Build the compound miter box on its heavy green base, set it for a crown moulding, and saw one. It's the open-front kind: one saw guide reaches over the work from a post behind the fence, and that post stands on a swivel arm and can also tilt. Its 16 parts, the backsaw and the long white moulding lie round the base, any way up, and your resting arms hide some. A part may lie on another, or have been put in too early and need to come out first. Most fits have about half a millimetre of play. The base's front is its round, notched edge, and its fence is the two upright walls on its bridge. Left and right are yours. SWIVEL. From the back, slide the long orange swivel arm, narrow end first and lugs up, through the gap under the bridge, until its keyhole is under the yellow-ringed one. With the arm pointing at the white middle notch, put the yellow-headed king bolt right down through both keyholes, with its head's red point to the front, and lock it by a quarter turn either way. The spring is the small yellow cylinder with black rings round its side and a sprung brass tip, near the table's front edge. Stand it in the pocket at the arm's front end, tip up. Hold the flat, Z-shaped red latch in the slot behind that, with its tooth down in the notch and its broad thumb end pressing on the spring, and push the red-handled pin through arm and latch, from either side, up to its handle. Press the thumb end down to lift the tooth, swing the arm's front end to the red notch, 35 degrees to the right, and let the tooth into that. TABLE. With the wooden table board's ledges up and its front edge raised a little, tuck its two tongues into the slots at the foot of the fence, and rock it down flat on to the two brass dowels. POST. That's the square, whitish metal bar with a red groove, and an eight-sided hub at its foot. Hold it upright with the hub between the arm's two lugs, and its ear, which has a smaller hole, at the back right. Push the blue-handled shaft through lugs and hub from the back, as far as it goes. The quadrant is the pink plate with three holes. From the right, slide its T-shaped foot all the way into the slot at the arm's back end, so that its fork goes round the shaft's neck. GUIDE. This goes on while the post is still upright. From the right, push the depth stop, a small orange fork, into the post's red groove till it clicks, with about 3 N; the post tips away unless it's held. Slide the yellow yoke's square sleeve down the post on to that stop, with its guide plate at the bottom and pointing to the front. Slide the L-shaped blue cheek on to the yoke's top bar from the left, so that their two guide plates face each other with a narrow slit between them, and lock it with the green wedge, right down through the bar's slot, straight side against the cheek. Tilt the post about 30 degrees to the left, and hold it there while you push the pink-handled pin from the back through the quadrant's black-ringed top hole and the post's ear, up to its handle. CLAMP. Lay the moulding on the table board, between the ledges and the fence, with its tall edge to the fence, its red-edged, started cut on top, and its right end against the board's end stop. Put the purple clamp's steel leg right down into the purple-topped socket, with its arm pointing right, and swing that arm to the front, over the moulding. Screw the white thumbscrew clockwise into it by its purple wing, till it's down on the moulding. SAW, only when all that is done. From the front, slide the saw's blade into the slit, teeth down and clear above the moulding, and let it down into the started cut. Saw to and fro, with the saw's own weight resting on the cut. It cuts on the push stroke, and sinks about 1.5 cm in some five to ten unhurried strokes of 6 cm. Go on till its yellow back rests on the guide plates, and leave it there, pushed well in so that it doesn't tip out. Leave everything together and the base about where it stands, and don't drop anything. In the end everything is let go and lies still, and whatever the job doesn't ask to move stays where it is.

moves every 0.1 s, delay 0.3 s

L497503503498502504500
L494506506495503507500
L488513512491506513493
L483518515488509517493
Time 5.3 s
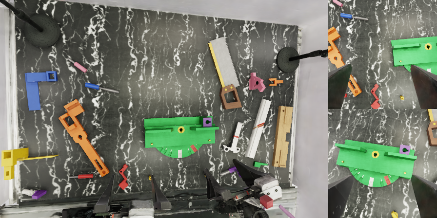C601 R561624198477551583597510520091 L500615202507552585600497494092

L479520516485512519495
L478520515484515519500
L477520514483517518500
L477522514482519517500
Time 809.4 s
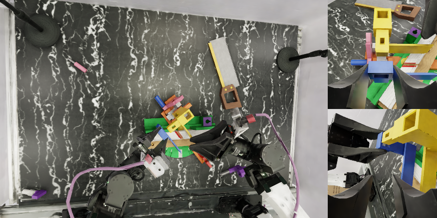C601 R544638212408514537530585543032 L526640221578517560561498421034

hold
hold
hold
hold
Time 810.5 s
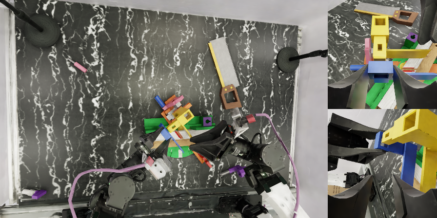C601 R544638212408514537530585543032 L528639221579515560560498420034

L500496503
L500496503
L500496503
L500496503
L500496502
L500498501
hold
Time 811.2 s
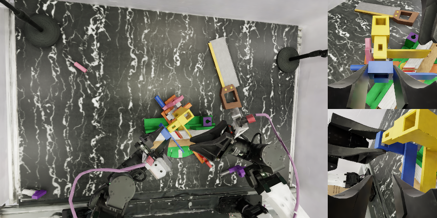C601 R544638212408514537530585543032 L528639222579514560561498421034

hold
hold
hold
hold
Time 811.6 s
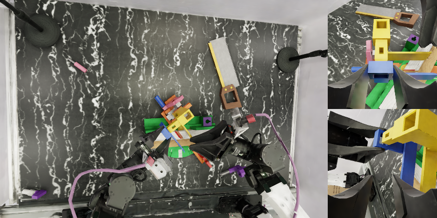C601 R544638212408514537530585542032 L528638222579514560561499421034

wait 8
L501499500
hold
L502500501
L502500501
L502500502
L502500502
L503500502
L503499502
L503498502
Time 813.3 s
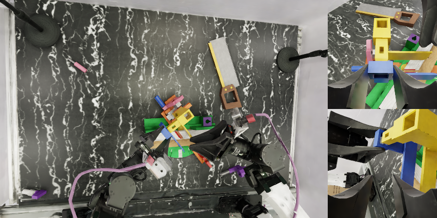C601 R544638212408514537530585542032 L528638222578514560561498421034

L504498501
L504500501
L504502500
L503502500
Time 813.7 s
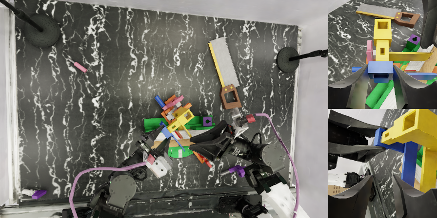C601 R544638212408514537530585542032 L528638223578514561561499421034

L503501500
L503500500
L503500500
L502500500
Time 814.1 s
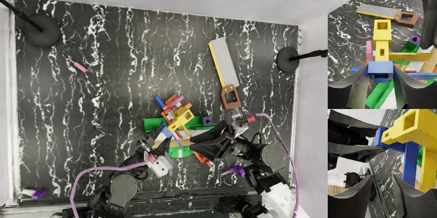C601 R544638212408514537530585542032 L529638223578514561561499421034

hold
hold
hold
L503499503
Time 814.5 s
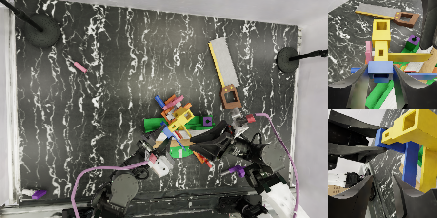C601 R544638212408514537530585542032 L529638223578515560561498421034

L506499504
L505499504
L505500504
L503501504500500501490
L504500504
L503500503
L502500503
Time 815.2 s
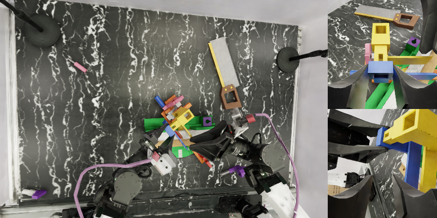C601 R544638212408514537530585542032 L531638224579515560561498421034

L502500503
L503500503
L503500503
L502500502
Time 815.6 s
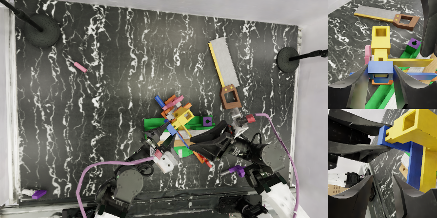C601 R544638212408514537530585542032 L532638225579515560561498420034

hold
hold
hold
L502500502
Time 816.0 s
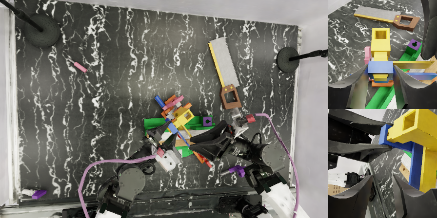C601 R544638212408514537530585542032 L533638226579515560561498420034

L504500504
L506500505
L507500506
L506500505
L505500505
L505500505
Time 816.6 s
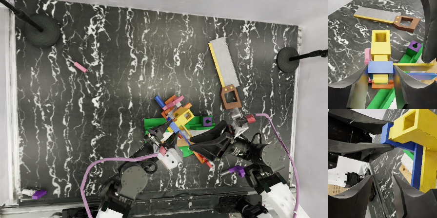C601 R544638212408514537530585542032 L535638227579515560560499420034

L504500505
L503500503
L501500502
hold
